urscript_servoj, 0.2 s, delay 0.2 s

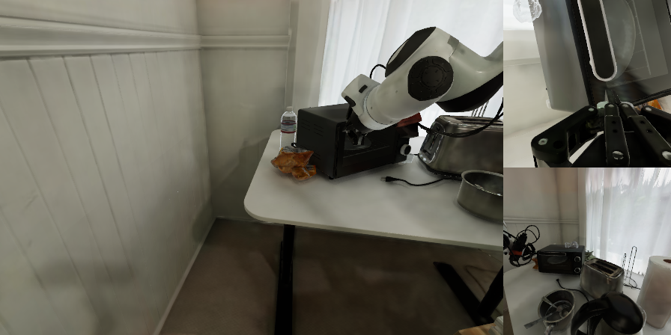R joints 37 12 -3 -134 -111 139 53, 556 265 189, 85 -13 -52, -51 8 -86, 0. Camera -93 667 416, 88 -15 -45, -17 -98 -1
servoj([0.6485, 0.2178, -0.0455, -2.3354, -1.9457, 2.4342, 0.9316])
rq_move(255)

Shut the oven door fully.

servoj([0.6344, 0.2352, -0.0511, -2.2973, -1.9194, 2.4846, 0.8840])
